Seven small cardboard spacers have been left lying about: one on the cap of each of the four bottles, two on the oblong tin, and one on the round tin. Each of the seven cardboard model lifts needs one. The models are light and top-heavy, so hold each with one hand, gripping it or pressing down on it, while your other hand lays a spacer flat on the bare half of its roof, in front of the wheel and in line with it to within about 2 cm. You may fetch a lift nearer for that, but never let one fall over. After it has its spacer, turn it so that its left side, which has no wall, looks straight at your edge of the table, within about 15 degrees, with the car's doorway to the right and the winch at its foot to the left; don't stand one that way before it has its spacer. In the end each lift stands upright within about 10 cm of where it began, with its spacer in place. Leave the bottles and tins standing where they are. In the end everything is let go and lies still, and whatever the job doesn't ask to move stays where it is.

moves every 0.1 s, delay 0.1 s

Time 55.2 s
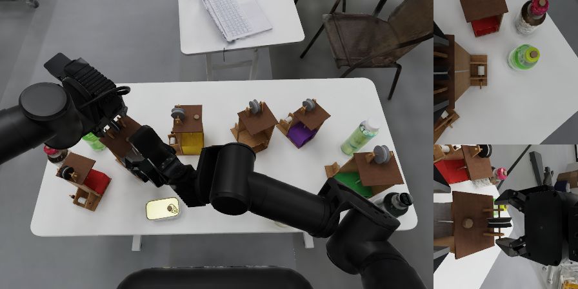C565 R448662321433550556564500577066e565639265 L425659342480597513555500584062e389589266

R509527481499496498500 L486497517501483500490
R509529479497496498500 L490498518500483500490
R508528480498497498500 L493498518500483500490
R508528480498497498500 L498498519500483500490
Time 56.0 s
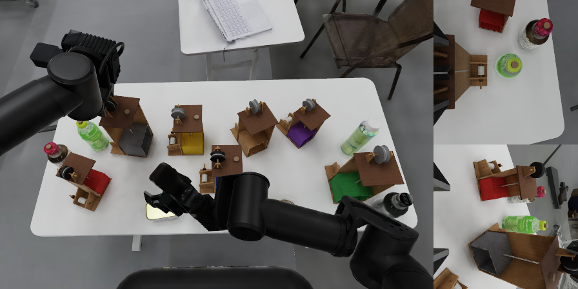C565 R456683306431555547556500583066e575642258 L422658358476597502508500600062e405592278

R508527479498496498500 L509504514500489500490
R509528480498496498500 L506507508500494500490e518512507
R509529479498496498500 L503508503e507512502
R506519487 L500506500499499499524
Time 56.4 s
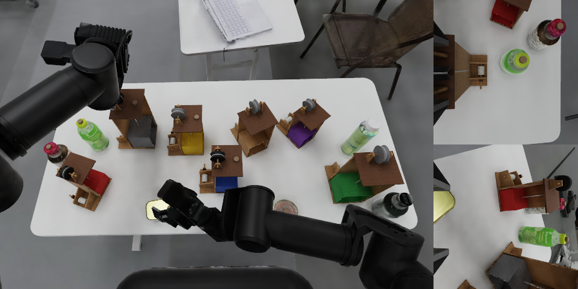C565 R459693298430558541550500586066e578643256 L424661361476597500498500600062e413595282

R502508494 L500501500500500500524
L500500500500500500521
L501499500500500500506
hold
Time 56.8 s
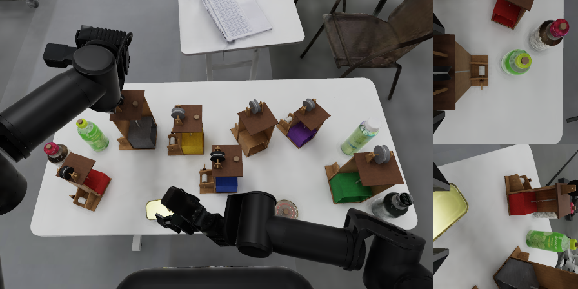C565 R460695297430559541550500587066e579644254 L424661361476597500498500600085e413595282

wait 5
L499485500
L499471499
L495466496501508501500
L491469490501514503500
